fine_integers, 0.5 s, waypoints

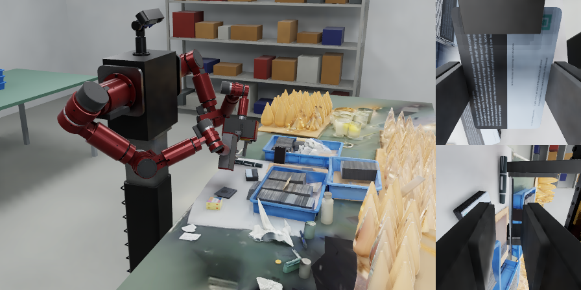R 377 84 153, -3 90 -44, -1 44 90, 17. L 374 128 144, 1 -44 -90, -100 -3 0, 53. Camera 945 -1676 869, -32 88 -34, 94 34 0
37715,8367,15273,453,-26481,-16524,1747,37423,12802,14380,20027,-19332,4667,5283

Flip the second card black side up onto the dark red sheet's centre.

37697,9000,15073,557,-26440,-16592,476,37434,12811,14367,20031,-19309,4665,4913
